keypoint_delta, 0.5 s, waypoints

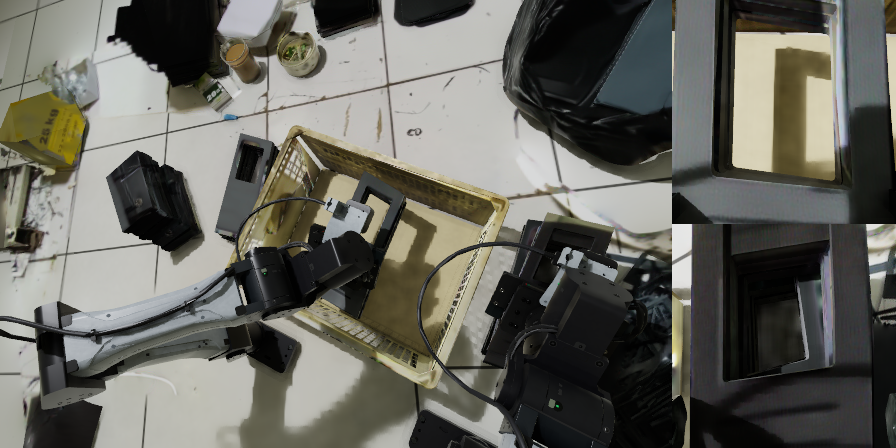R 129 608 30, 22 87 44, 89 0 -45, 98. L -155 644 130, 23 86 46, 90 -2 -43, 84. Camera 756, -28 93 25, 96 29 0

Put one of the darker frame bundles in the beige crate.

R501532501532505475462504510 L499572499455506513530501478
